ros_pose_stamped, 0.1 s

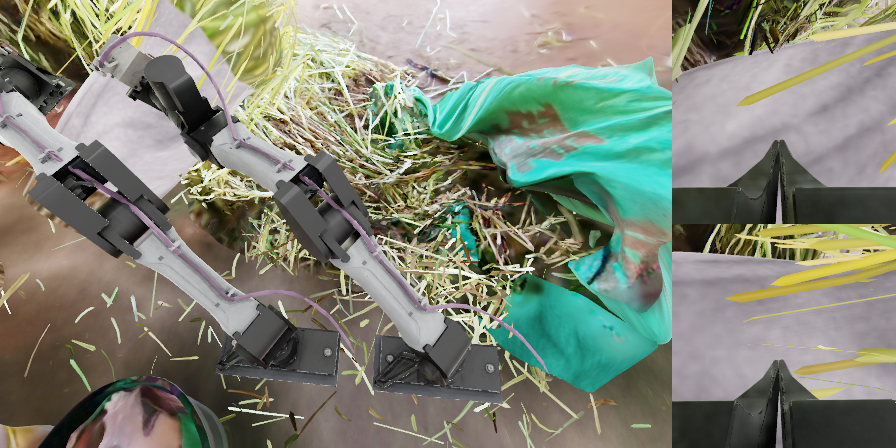R 455 434 361, 66 75 2, 67 -60 43, 0. L 420 602 368, 90 24 -36, 41 -76 51, 0. Camera -85 2 842, 45 8 -89, 10 -99 -4
right_pose: {position: {x: 0.4548, y: 0.4343, z: 0.3606}, orientation: {x: -0.558, y: -0.421, z: -0.701, w: 0.144}}
right_gripper: {position: 0.0000}
left_pose: {position: {x: 0.4197, y: 0.6021, z: 0.3676}, orientation: {x: 0.753, y: 0.335, z: 0.559, w: 0.089}}
left_gripper: {position: 0.0000}

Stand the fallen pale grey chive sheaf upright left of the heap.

right_pose: {position: {x: 0.4614, y: 0.4266, z: 0.3324}, orientation: {x: -0.580, y: -0.430, z: -0.679, w: 0.134}}
right_gripper: {position: 0.0001}
left_pose: {position: {x: 0.4285, y: 0.5998, z: 0.3783}, orientation: {x: 0.744, y: 0.339, z: 0.569, w: 0.089}}
